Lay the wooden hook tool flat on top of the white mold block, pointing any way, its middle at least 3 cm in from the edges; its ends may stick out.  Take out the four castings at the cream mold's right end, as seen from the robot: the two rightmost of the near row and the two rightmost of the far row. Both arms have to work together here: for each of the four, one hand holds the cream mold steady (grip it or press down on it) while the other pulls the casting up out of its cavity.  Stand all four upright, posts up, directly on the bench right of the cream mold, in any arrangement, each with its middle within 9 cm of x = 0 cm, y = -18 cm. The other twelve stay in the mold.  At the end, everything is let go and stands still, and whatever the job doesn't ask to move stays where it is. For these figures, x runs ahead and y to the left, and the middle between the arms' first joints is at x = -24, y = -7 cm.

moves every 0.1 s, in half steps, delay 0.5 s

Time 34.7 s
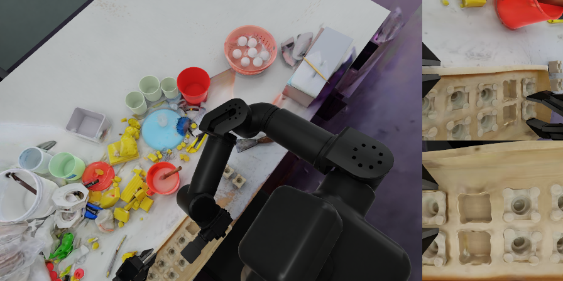C573 R506752246498600498426500568039e525669315 L453747223543577547574500432010e479679132

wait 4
R500488500
R499474502
R497462500
R497460500e501490508
R497440500e499480510
R498422499
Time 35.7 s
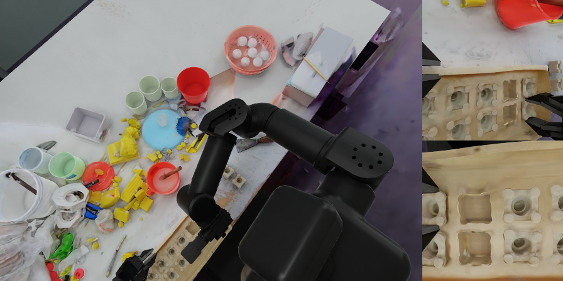C573 R506751245499600498427500568038e525668315 L453747223543577547574500432010e479679132

R501422511
R504432522
R520458550
R531478570
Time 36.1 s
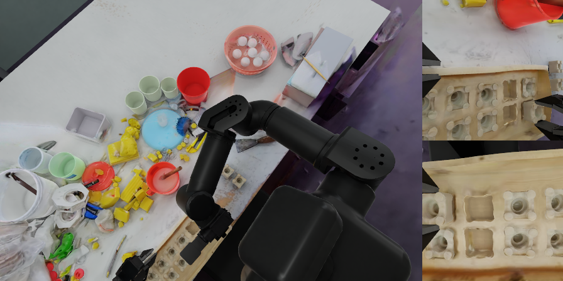C573 R506743246499600498427501568038e525664317 L453747223543577547574500432010e479679132

R548500593
R555508601
R549532586
R540552567e576526541
